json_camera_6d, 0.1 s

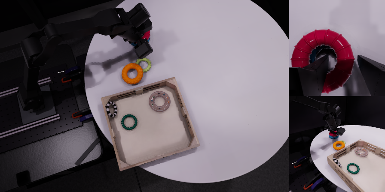R -10 -234 974, 39 0 92, 48 86 -20, 45. Camera 899, 0 -30 -95
{"arm": {"position": [-0.010, -0.234, 0.974], "rotation": [0.789, -0.518, -0.330, 0.478, 0.855, -0.199], "gripper": 0.045}}

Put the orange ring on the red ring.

{"arm": {"position": [-0.012, -0.235, 0.966], "rotation": [0.787, -0.518, -0.335, 0.477, 0.856, -0.200], "gripper": 0.045}}
